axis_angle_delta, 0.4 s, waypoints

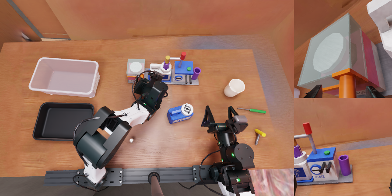R 241 -243 194, 100 1 -3, 0 -99 -16, 93. L 436 60 95, 89 26 -38, -4 -77 -64, 42. Camera 68 36 801, 35 0 -94, -3 -100 -1

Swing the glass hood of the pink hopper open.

right position: 0.0 0.0 0.0
left position: 0.0 0.0 -0.2; rotation: 0.10 0.71 -0.70 0.3; gripper: 1.7
